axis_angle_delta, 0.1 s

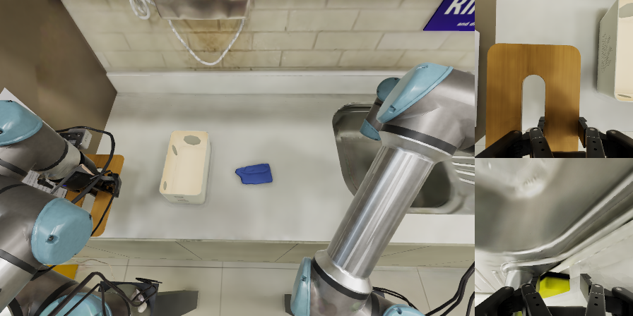R 738 -652 19, 41 -69 -60, 86 51 0, 60. L 284 348 164, 0 -1 -100, 3 -100 1, 47. Camera 80 -9 755, 47 3 -88, 3 -100 -2

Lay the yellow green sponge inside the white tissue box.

right position: 0.2 -1.4 -0.1; rotation: -0.64 -0.42 -0.64 1.5; gripper: 5.6
left position: 0.0 0.0 0.0; rotation: -0.55 0.84 -0.04 0.1; gripper: 0.7
